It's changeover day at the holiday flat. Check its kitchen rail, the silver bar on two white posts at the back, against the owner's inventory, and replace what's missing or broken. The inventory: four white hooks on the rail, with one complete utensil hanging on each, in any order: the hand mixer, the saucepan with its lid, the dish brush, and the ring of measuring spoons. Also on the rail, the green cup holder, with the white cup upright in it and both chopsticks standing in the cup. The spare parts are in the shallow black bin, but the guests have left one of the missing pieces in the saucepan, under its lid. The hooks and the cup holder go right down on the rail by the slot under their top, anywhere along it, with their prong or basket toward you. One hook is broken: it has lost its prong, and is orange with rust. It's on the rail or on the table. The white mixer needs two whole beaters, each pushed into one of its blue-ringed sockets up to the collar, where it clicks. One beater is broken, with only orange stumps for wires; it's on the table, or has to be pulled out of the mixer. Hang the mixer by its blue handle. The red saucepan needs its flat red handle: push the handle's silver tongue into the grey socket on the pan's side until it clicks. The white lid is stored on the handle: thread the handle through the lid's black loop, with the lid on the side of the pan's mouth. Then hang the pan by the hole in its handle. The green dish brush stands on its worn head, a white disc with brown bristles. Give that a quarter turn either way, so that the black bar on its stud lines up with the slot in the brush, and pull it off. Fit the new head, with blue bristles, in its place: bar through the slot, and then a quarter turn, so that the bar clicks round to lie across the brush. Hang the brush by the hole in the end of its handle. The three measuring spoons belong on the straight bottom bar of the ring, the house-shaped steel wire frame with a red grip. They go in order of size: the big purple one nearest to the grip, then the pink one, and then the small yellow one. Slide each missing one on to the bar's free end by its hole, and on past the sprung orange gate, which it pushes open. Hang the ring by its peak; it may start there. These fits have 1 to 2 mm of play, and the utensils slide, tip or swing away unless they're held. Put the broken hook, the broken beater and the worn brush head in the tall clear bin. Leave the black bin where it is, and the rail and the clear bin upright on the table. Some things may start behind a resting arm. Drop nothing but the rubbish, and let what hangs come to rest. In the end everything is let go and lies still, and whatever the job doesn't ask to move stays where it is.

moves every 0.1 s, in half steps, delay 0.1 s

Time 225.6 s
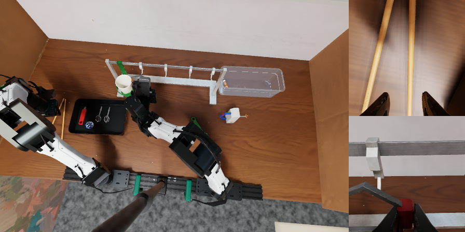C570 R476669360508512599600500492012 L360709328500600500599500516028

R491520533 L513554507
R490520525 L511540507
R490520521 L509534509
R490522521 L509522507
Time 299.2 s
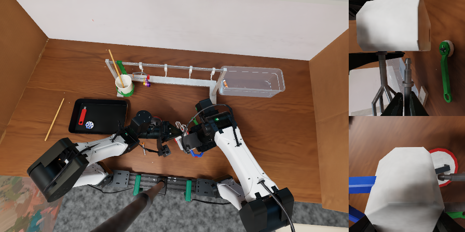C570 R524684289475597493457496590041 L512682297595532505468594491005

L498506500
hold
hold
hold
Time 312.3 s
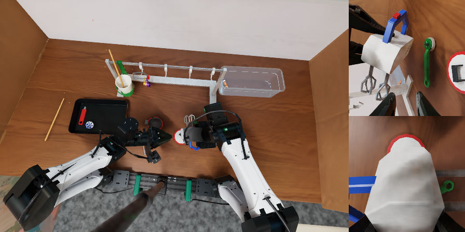C570 R528683301467590527517477596041 L490682294590539521468590469018

R523512558498626544490 L350476546457436494500
R510516565493624555490 L353482542457436494500
R500520570490622561490 L361486537459440494500
R497510571489616571490 L361484539463444495500
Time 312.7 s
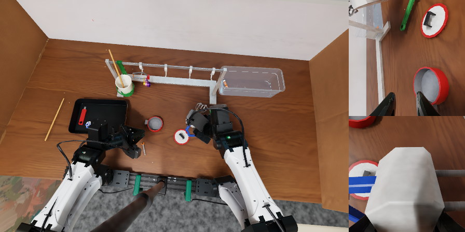C570 R528682314464578551566482573041 L465685299576551541486574434018

R498504568489614579490 L357484543468446499500
R500494560488606589490 L350488548470446503500
R501486556491600597490 L342490551471444509500
R504486546490592605490 L332492552467440513500
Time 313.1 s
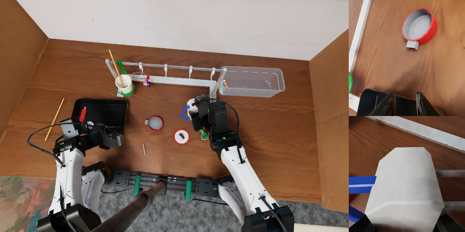C570 R525676327463558572593518533041 L440686305558563551518551416018

R506488538488586612490 L324500550459436516500
R505496536487576616490 L317506545451432515500
R502500538487570620490 L313508539445424509500
R500518538485562624490 L310510536442418507500
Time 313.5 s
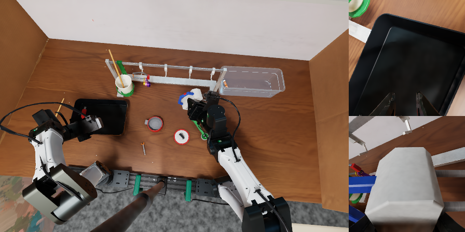C570 R521669335463532587573568506041 L412687314535579550545532417018

R498534538486556626490 L308512534440414508500
R505548534483546620490 L308512532440412506500
R511552529482538612490 L306512528438408506500
R521550532483530578490 L308512526440410508500
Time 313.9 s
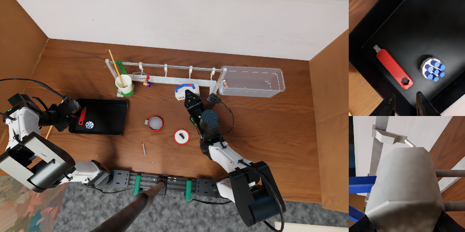C570 R517670342467509594520598498041 L383689321515593532576510436018

R524548538484522548490 L309512524443410511500
R523530528488518523490 L329516518449420511500
R518504520497514512490 L349520514455428512500
R520484516505514508490 L394538504471448511500
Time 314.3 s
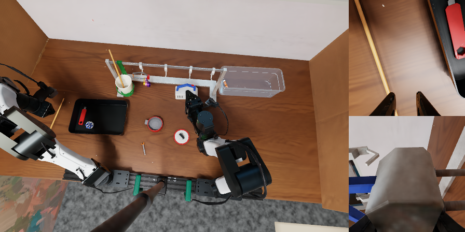C570 R516677344469512594502599488041 L358691327504600507595498469018

R519486514505512506490 L432552498483466510500
R519488514504512504490 L465540491490482505500
R519490514502512504490 L473522494494490503500
R517492510502512502490 L481514494496494500500
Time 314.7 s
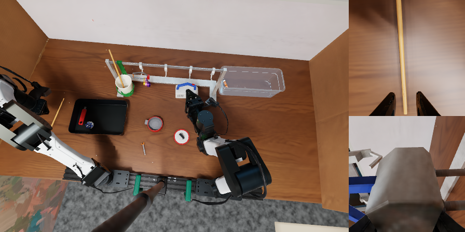C570 R517676345471510595500599489041 L351696328500600501598501481018

R513496507502508502490 L483514494
R508498503 L484514496
L484514496
L486510495
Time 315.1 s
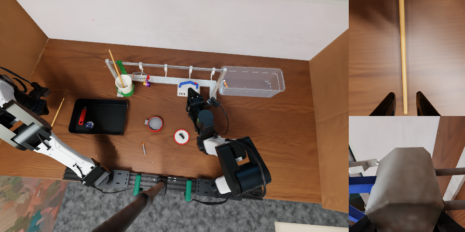C570 R519676346474509596499600490041 L350697327500600500598500482018

L492502497
L496498500
hold
hold
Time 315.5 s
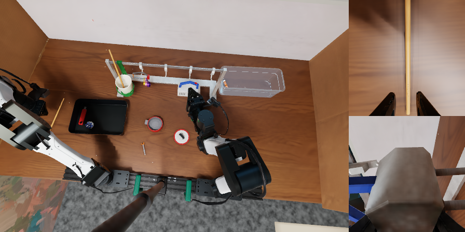C570 R519676346475509596499600490041 L349698327499600499599500483018

hold
hold
R498502518 L507524511500502500511
R497504536502500500490 L514548523500502500511
R498508546 L518572518500502498505
